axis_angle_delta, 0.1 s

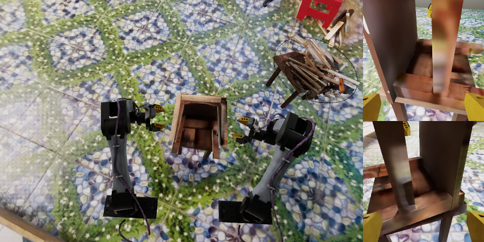R 393 -238 365, 36 92 -16, 93 -37 -1, 77. L 426 138 367, 10 -98 -16, -99 -10 -3, 76. Camera -9 40 1336, 40 0 -92, 4 -100 2

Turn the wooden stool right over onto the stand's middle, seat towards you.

right position: -0.2 0.7 0.9; rotation: 0.97 -0.02 -0.24 4.2; gripper: 7.6
left position: -0.4 -0.4 0.4; rotation: -0.67 0.72 0.19 5.1; gripper: 7.5
